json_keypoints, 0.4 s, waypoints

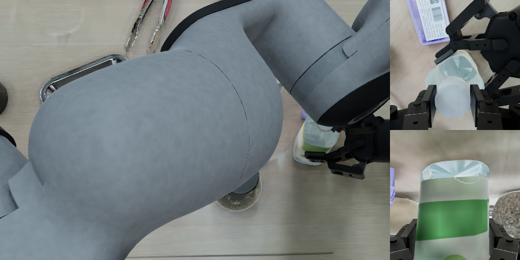R 397 -257 58, 18 89 -42, -97 22 4, 55. L 404 -258 156, 1 1 -100, -72 -69 -1, 31. Camera 113 -34 893, 34 0 -94, -1 -100 0
{"right": {"points": [375.4, -363.0, 109.3, 434.1, -265.0, 56.8, 360.6, -248.3, 60.0]}, "left": {"points": [402.8, -259.4, 276.2, 385.5, -275.6, 155.9, 422.0, -240.5, 156.6]}}

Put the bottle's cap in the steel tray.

{"right": {"points": [375.3, -363.0, 109.3, 414.8, -260.5, 57.7, 379.9, -252.6, 59.2]}, "left": {"points": [402.3, -256.7, 307.6, 399.0, -266.5, 187.6, 404.8, -247.2, 187.6]}}
